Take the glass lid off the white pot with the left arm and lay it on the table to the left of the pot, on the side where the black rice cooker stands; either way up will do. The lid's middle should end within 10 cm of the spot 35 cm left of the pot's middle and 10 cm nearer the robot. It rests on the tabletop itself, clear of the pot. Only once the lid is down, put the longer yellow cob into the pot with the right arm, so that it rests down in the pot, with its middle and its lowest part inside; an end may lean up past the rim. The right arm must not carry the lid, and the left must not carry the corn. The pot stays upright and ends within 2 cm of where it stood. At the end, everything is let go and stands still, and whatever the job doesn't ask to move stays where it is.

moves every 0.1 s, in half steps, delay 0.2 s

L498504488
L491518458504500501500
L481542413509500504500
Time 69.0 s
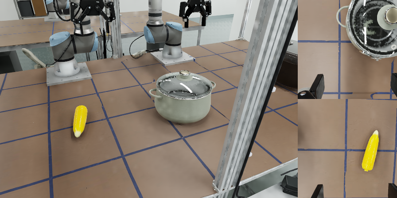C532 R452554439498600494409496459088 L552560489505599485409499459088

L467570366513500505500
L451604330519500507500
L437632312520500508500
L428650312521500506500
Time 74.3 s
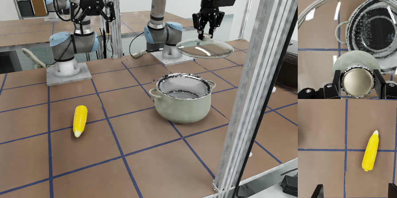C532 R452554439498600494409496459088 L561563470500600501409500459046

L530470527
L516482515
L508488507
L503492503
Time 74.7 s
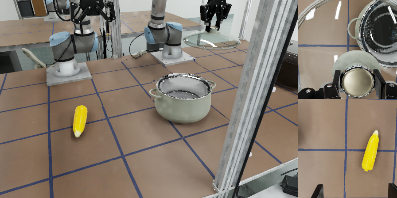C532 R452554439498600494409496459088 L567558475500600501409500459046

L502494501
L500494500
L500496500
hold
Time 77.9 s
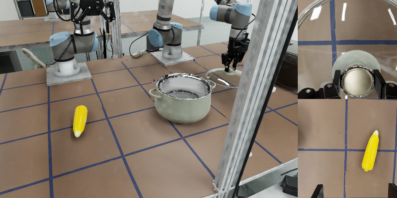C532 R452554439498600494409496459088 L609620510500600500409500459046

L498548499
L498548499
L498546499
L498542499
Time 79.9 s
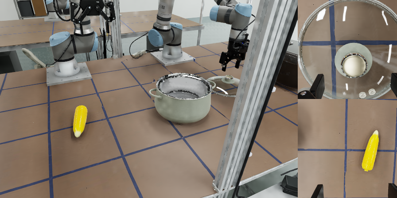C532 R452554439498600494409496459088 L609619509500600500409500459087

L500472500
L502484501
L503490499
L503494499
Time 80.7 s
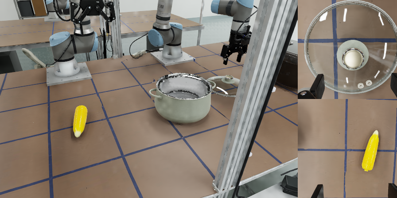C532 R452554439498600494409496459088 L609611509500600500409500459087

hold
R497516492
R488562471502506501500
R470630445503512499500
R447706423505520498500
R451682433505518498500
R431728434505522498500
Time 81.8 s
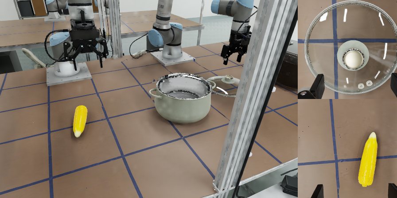C532 R444587427499600497405498469088 L609611509500600500409500459087

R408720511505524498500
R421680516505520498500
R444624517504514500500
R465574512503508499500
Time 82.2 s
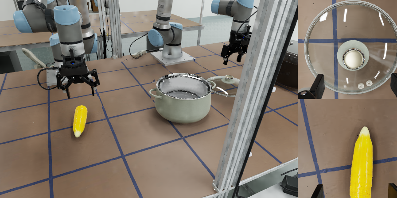C532 R433614426499600499402499478088 L609611509500600500409500459087

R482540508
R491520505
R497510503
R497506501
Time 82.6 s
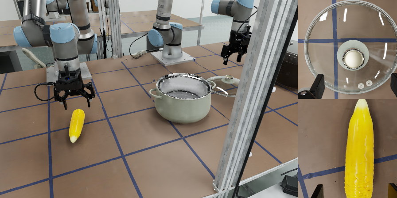C532 R428625427500600500402500483088 L609611509500600500409500459087

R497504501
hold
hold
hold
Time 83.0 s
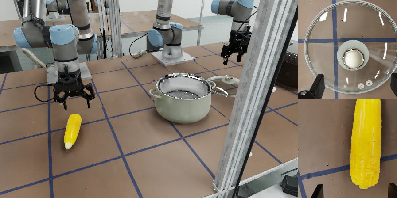C532 R427627427500600500401500483088 L609611509500600500409500459087

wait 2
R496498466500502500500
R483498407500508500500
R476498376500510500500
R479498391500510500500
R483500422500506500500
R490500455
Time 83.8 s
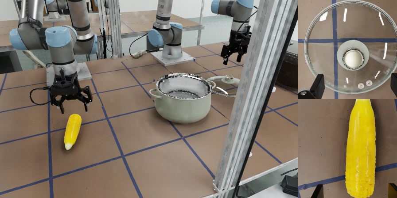C532 R426627420500600500401500485088 L609611509500600500409500459087

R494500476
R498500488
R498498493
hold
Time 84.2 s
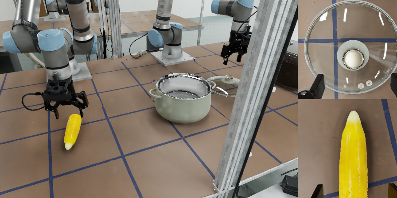C532 R424627413500600500401500487088 L609611509500600500409500459087

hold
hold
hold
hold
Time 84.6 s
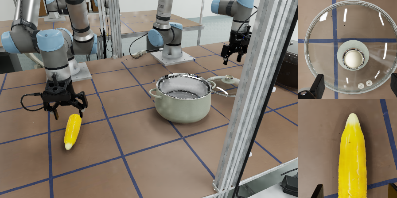C532 R424627412500600500401500487088 L609611509500600500409500459087

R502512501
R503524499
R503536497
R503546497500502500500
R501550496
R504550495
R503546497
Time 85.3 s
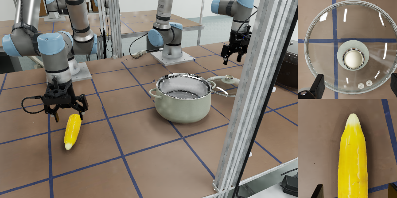C532 R424630411500600500401500487088 L609611509500600500409500459087

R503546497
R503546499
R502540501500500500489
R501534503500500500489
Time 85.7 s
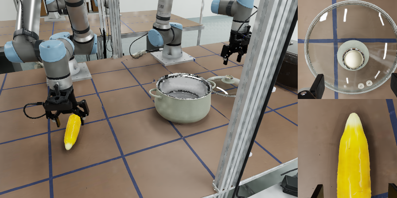C532 R424636410500600500401500488088 L609611509500600500409500459087

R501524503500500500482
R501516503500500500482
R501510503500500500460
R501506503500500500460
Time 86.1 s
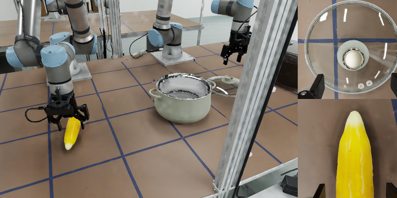C532 R424639410500600500401500488077 L609611509500600500409500459088

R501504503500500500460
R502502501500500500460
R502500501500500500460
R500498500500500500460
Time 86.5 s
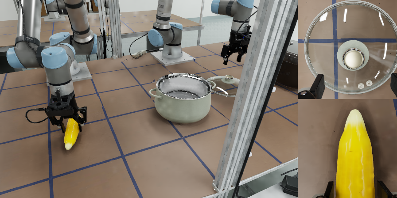C532 R424640411500600500401500488047 L609611509500600500409500459088

R500498500500500500460
R500498500500500500460
R500470500500500500460
R500442500
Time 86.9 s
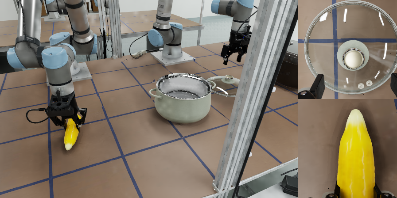C532 R425640411500600500401500488042 L609611509500600500409500459088

R516400504
R531366508
R563350521
R589344531
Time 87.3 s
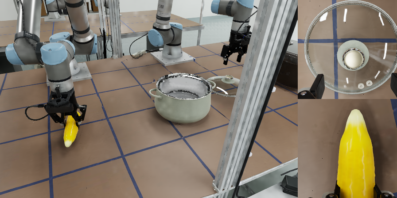C532 R425635411500600500401500488042 L609611509500600500409500459088

R575378528
R586394532
R592408534
R601412538
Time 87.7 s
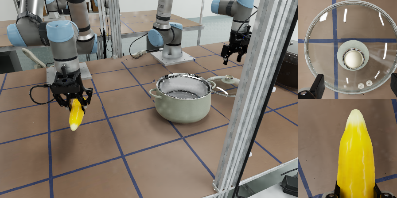C532 R433619414500600500401500488042 L609611509500600500409500459088

R610412541
R616412544
R618410544
R605420539
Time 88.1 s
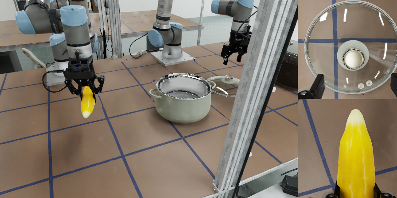C532 R445609419500600500401500488042 L609611509500600500409500459088

R590430533
R562450522
R538466513
R521480506
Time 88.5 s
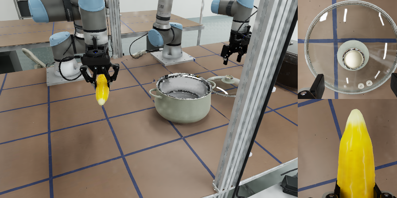C532 R458600424500600500401500488042 L609611509500600500409500459088

R510488502
R504492500
R499496497
hold
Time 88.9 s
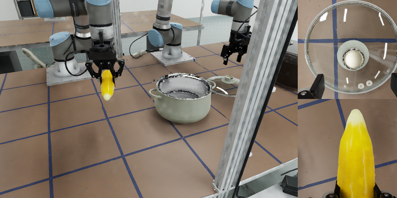C532 R462597425500600500401500488042 L609611509500600500409500459088

R496502499
R496502499
R496504499
R496504499
R497504501
hold
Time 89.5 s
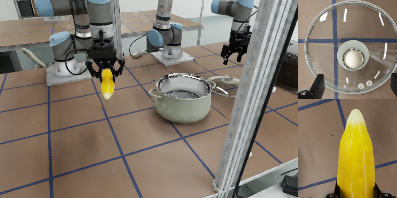C532 R462596425500600499401500488042 L609611509500600500409500459088

hold
hold
hold
hold
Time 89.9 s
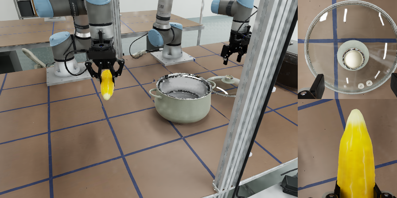C532 R461597425500600500401500488042 L609611509500600500409500459088

R523498501
R579500507
R662500521
R750508547
R721508544
R774516578
R706514566
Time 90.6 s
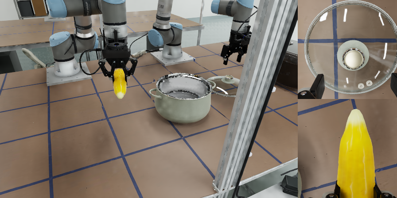C532 R477596427500600500401500488042 L609611509500600500409500459088

R748520602
R688518585
R717524616
R717528631
